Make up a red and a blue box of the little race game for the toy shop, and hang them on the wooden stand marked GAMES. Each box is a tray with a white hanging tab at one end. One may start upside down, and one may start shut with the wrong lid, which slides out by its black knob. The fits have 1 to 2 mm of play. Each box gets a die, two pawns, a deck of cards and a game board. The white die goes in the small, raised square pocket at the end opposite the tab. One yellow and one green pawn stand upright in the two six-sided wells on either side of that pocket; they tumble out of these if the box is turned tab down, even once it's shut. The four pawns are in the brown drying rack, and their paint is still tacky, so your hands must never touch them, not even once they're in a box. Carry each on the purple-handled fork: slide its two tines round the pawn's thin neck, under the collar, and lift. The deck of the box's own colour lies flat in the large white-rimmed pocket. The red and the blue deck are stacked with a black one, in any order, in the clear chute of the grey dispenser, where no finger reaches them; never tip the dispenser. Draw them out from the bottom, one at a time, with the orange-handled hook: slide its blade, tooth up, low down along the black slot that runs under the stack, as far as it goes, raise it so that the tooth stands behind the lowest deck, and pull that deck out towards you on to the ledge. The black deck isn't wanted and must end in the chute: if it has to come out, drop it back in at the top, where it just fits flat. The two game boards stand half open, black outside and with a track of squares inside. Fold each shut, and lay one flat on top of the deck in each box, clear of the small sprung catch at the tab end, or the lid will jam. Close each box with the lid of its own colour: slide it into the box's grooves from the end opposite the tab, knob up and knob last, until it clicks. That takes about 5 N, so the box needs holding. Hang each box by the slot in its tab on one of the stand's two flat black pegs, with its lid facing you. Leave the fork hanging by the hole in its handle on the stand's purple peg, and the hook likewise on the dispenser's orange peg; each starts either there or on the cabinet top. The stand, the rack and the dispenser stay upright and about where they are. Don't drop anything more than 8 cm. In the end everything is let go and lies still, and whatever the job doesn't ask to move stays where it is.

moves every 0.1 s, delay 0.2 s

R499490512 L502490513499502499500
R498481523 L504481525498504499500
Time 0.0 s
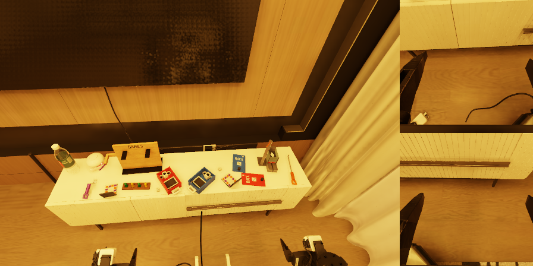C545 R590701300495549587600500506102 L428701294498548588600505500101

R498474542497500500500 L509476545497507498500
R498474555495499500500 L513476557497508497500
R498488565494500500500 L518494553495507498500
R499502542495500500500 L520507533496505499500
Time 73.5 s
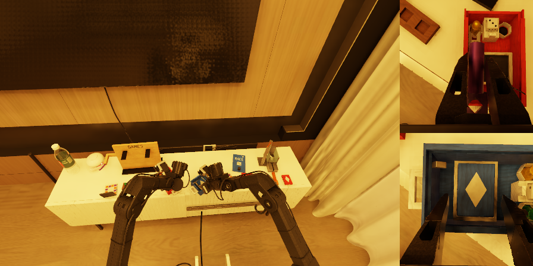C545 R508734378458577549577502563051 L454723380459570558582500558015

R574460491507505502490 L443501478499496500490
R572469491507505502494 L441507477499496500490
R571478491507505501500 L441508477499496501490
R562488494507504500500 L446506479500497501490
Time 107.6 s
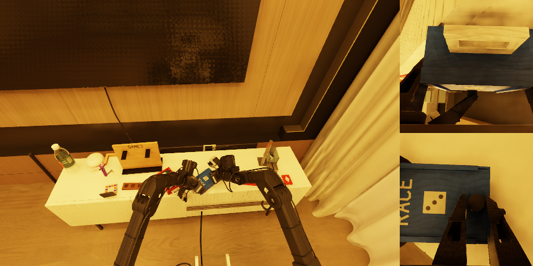C545 R518731393454569556576498564016 L503740379545582535437501578084

R491501493499497502490 L501499501500500500490
R495500496500499502490 L495507496498500503490
R499499499501500502490 L496507497
R502497502502501501490 L497505498
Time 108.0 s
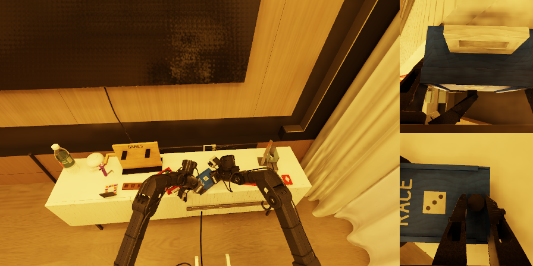C545 R518731393454569556577499564016 L503740379545582535437501578084

R502497502501500500528 L498504499
R501498501501500500528 L498503500
R502499502501500500521 L498503500
R505500503 L498503499
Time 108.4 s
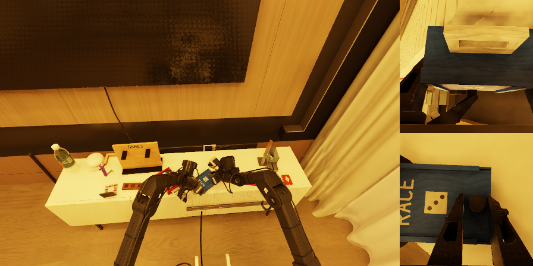C545 R517732392453568556576499565029 L503740379544583534438501578084

R506500504 L498503499
R506500504 L498503499
R505500503 L498503499
R505489496 L498502499
R506479490 L499502499
R509469487 L499501499
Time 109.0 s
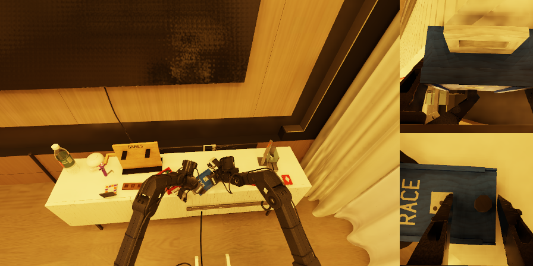C545 R517731391452568556576500565042 L503740379544583534438501578084

R512464488
R510469489
R508475491
R504486495
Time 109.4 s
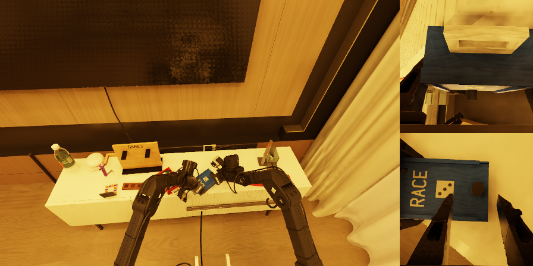C545 R521722387453568556576499565042 L503740379544583534438501578084

R501494498
hold
R499502498
R500502499
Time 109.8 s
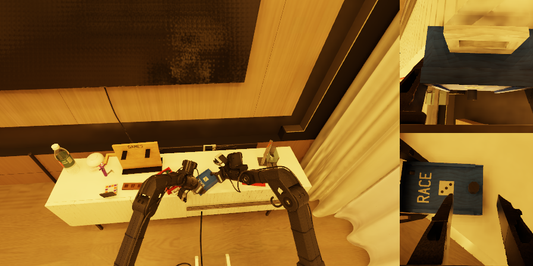C545 R523716386453567558576498565042 L503740379544583534438501578084

R500502499
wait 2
R515505499498502500521 L502486500501500499490
R530509499498505500521 L503470501
R553512499498509499512 L490468493505503500490
R570511499498513498500 L481469486510506500490
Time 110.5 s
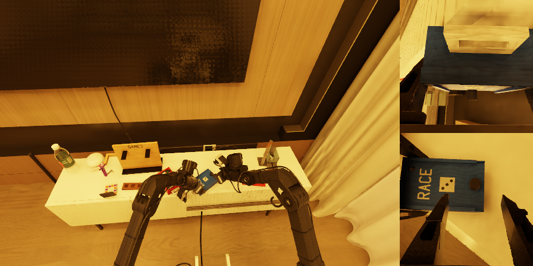C545 R524718385453568556577500564055 L502740378542584533437501578084

R579508498498515498500 L463479472513509504490
R580506497499515498500 L453490461514512508490
R580506497499516498500 L447493458515514511490
R580506496499516499500 L446490458517515512490
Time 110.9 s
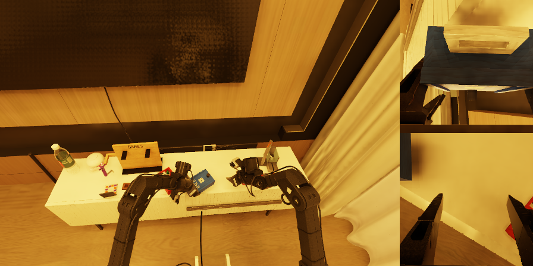C545 R548724384463571559585501552062 L493731370542582540446487583084

R580508496499515499500 L448486465518516513490
R581510495499515498500 L450484471519516514490
R581511495500515498500 L455484480518516515490
R581511496500514498500 L459484485518516515490
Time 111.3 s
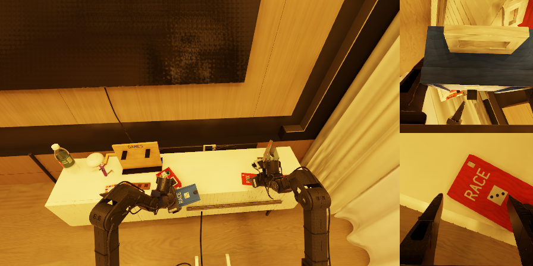C545 R577728383475573564594502535062 L473729354535581548474459588084

R579512497500514498500 L464482494518516516490
R577512497500513498500 L465482499517516517490
R567511498500510499500 L468481507516515518490
R559510499500509499500 L468481512516514519490
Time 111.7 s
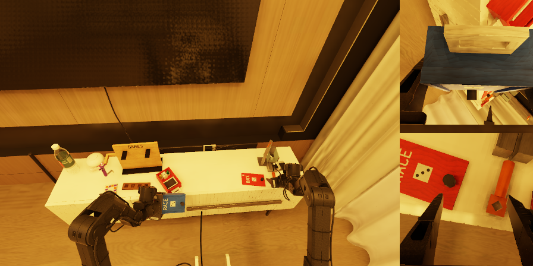C545 R604731383487573567598501518062 L457725347527577557510439579084

R543508500501507499500 L470479519516515520490
R532506499501505499500 L470479524516514521490
R518503500 L470481528515514521490
R509500501 L470483530513514522490
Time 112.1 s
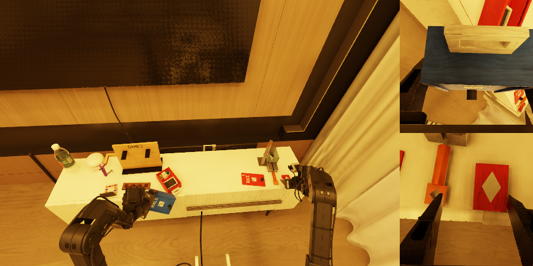C545 R623735382494573568600500508062 L444720351518574565546435561084

R503498502 L468484534512513523490
R502497502 L468484536511513523490
R502497502 L466485540511513524490
R502497502 L464485542511513524490
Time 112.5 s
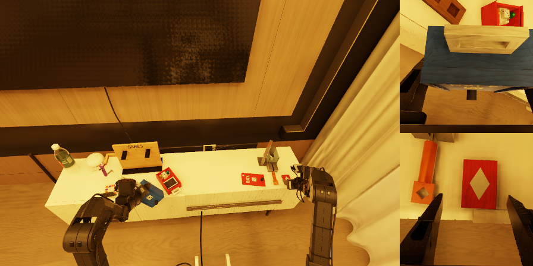C545 R626736382495573568600500507062 L431716360508569572578450539084

R502498502 L461487544510512525490
R502499501 L459487545509511525490
L463489541507509521490
L468491536506507517490
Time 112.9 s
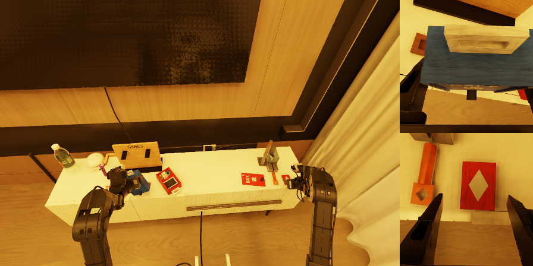C545 R626735383495573568600500507062 L417713375499564577596480518084

L479497529505505510490
L488502524505502504490
L494504519504501501490
L496502516503501500490
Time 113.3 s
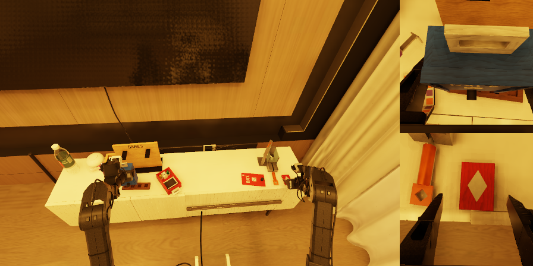C545 R627735383496573568600500507062 L405713386492560580600499510084

L498498513503501501490
L501496510503501501490
L502495507503501500490
L501493506503501500490
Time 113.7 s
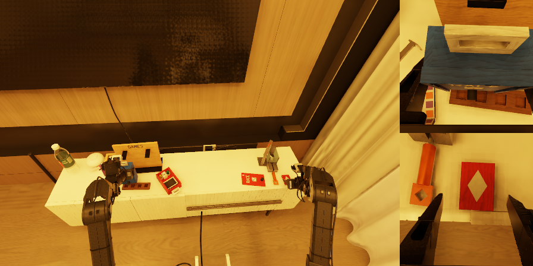C545 R627735383495573568600500507062 L404717390492560580600500510084

L502492505503501500490
L502491505503501500490
L502492504503501500490
L502491504503501500490
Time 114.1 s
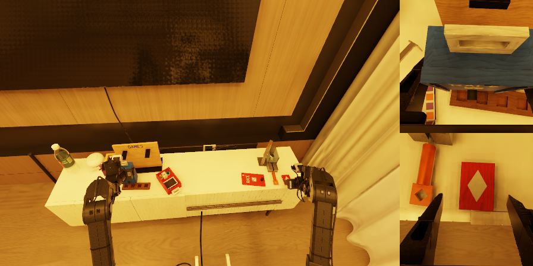C545 R627735383495573568600500507062 L403717390492560580600500510084

L501493504
L501495503
L501497501
hold
hold
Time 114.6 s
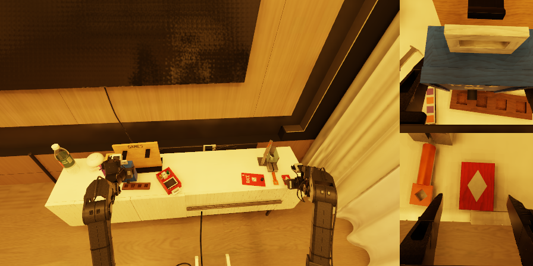C545 R627735383495573568600500507062 L403716391492558581600500510084

hold
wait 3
R500506508499501500500 L500501501
R500513515499503499500 L500501502
R499516515 L500500504
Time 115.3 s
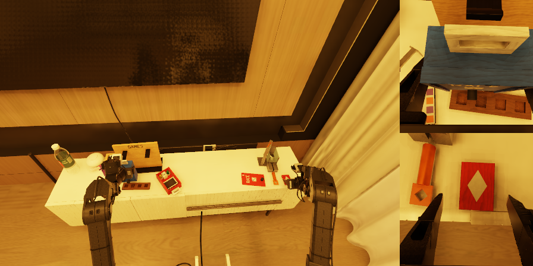C545 R627735383496573569600500506062 L404715391492558581600500509084

R495517512 L500499505
R497515509 L500500505
R498514509 L499500505
R497510505 L499501505
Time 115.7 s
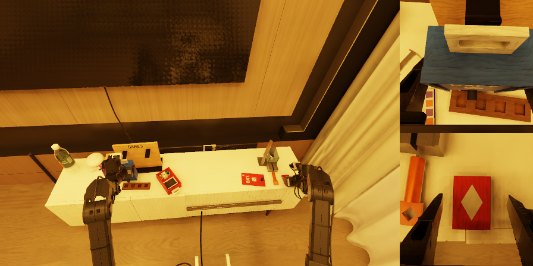C545 R628739388499573569600498504062 L404715392493557582600500509084

R497506501 L499501505
R497503500499501501464 L499502505
R498501500499501501464 L499504504
R497501500499500500477 L500505504
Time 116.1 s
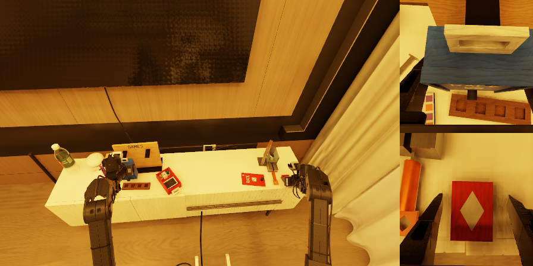C545 R628742390499573568600499503056 L404715394493557582600500509084

R497501500500500500486 L500505504
R498492500500499500486 L500502505
R499483500500499500486 L499501505
R501486500 L499502503
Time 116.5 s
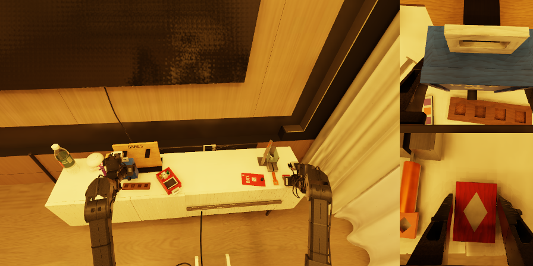C545 R628742390499573568600499503042 L404716396493557582600500509084

R502489502 L499502501
R501494502 L499502500
R501497501
R501498501
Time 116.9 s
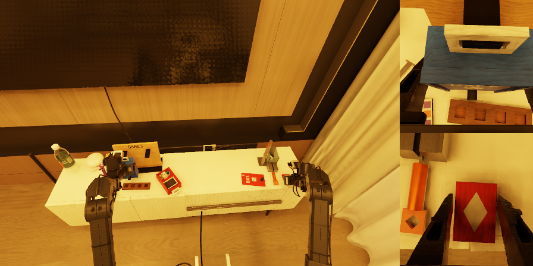C545 R627739390498574567600500503042 L404716397493557582600500508084

R501498501
R501498501
R501498500
hold
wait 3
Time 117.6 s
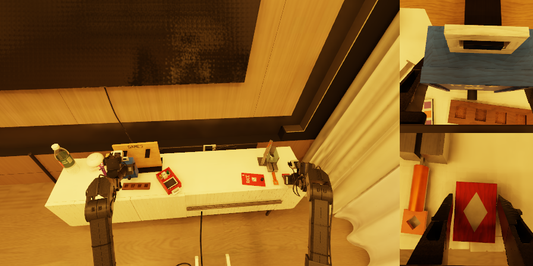C545 R627739390498574568600499504042 L403716397493557582600500509084

L500500504
L499500508
L499499511
L500498512
L500499509
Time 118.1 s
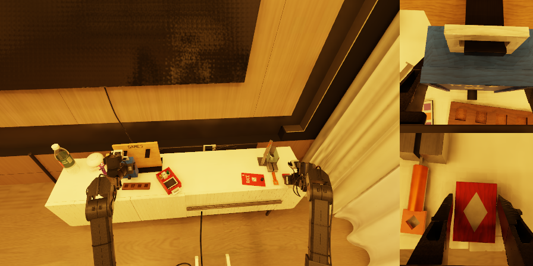C545 R627739390498574568600499504042 L403716398493558581600500509084

L500500507502500500490
L500500503
hold
L501500500500500500518
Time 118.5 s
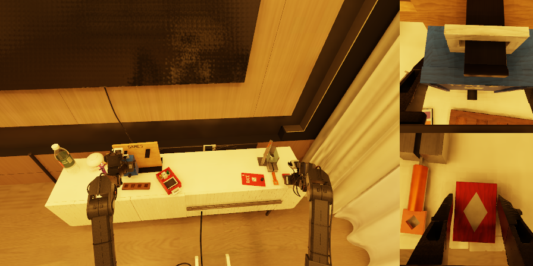C545 R627739390498574568600499504042 L403716401492557582600500509084

L501500500500500500518
L501500500500500500513
hold
hold
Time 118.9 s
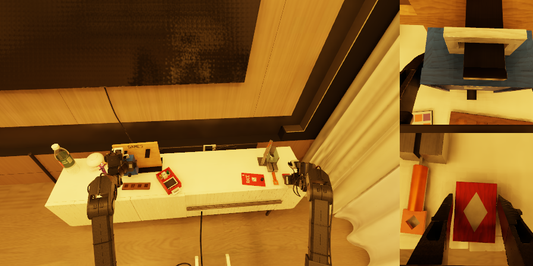C545 R627739390498574568600499504042 L403716402492557582600500509099

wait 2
L500495486
L501489473
L501484464
L500484461
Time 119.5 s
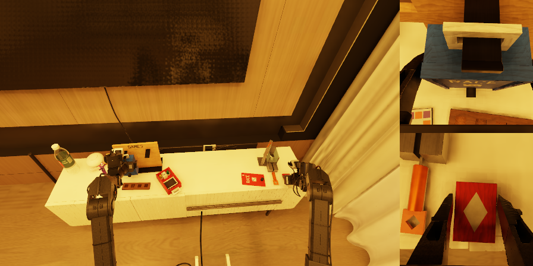C545 R627739390498574568600499504042 L403715399492556582600501509100

L518499466494493496500
L537514473489486491500
L561524481485482490500
L568526483483477492500
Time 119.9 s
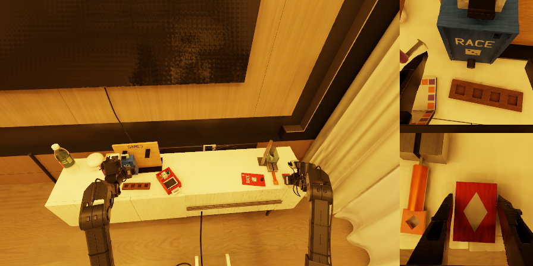C545 R627739390498574568600499504042 L407711386487559579598497518100

L575523487488482496500
L576520489493487501500
L573523488496491503500
L572525490499495504500
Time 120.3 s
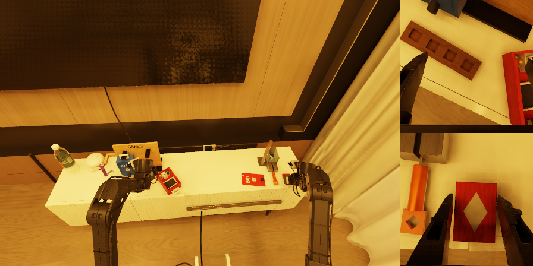C545 R627739390498574568600499504042 L431720380470573561587494549100

L561523492500497504500
L553520493501499503500
L538514495501499502500
L528511497501500502500
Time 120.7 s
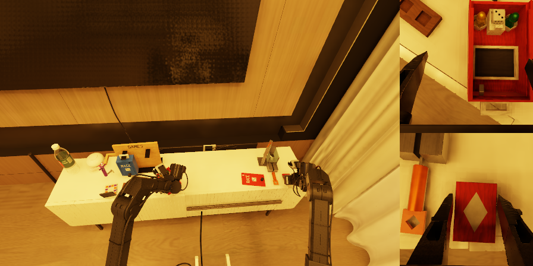C545 R627739390498574568600499504042 L456728377461572557582499558100

L514506499
L505503500
hold
hold
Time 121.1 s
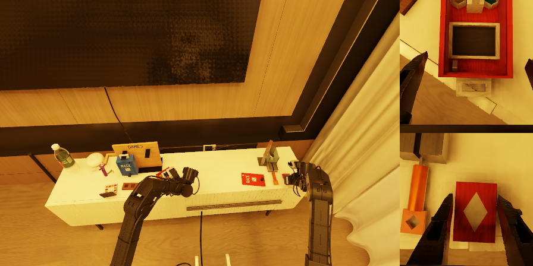C545 R627739390498574568600499504042 L465731376459571558582500558100

hold
L494509508500499500500
L488518517500498499500
L486521518
L488519513
L492514510
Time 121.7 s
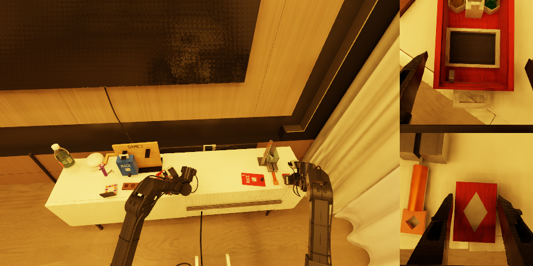C545 R627739390498574568600499504042 L463735380458571557580499559100

L494512509
L495508506
L497504503
L500501501500501500468
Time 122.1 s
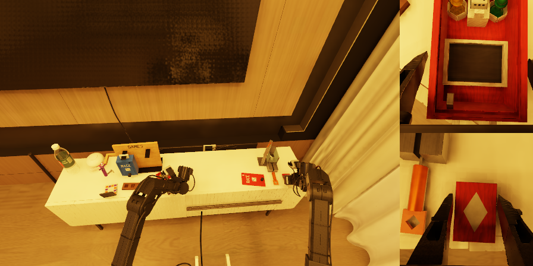C545 R627739390498574568600499504042 L460740383458571557580499560100

L500501501500501500468
L500501500499500500480
L500501500499500500485
L499502500499500500485
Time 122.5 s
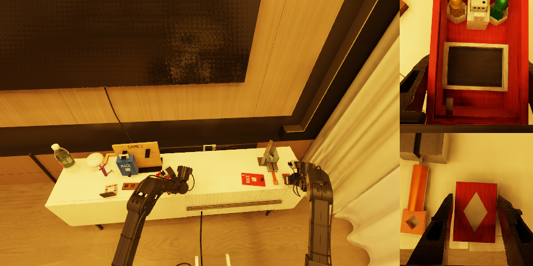C545 R627739390498574568600499504042 L460740384458570557580499560084

L499502499500500500485
hold
hold
L504491499500505500490
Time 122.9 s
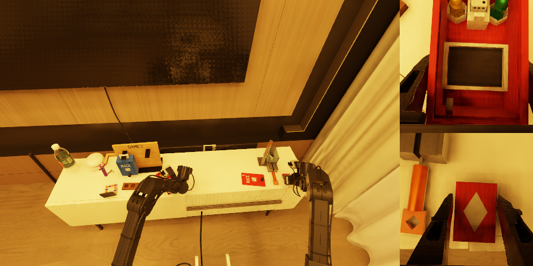C545 R627739390498574568600499504042 L460740384458571557580499560084

L508482499500511500490
L515483498500522499490
L521485500502530499490
L522489499502532499490
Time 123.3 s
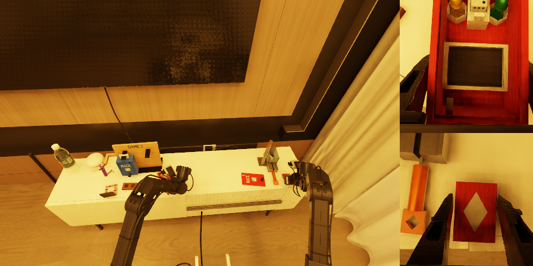C545 R627739390498574568600499504042 L461738384465572560587501549084

L521491497502532499490
L521491498502533499490
L520490499502533499490
L520489501502532498490
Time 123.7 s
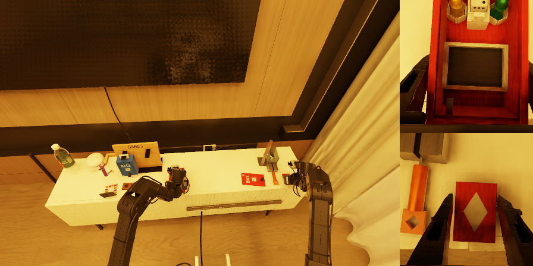C545 R627739390498574568600499504042 L472736383498572569600501502084

L520489502502532498490
L521492501502532499490
L521494501502532499490
L522497501501533499490
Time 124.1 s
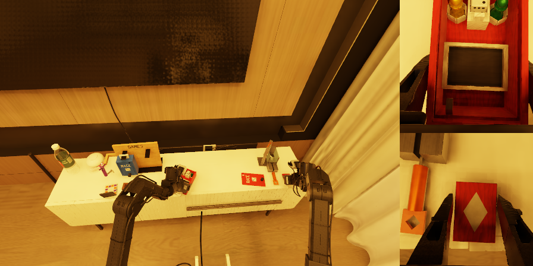C545 R627739390498574568600499504042 L481735381532572561589499454084

L522498501501533499490
L520497503502530499490
L519497503502528498490
L513504505501517498490
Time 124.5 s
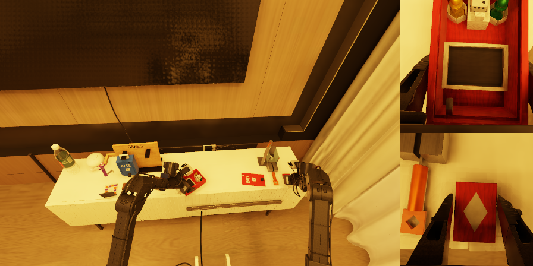C545 R627739390498574568600499504042 L490736379557572538557499418084

L507512506501508499490
L503512503501503500490
L503509501
L502505501
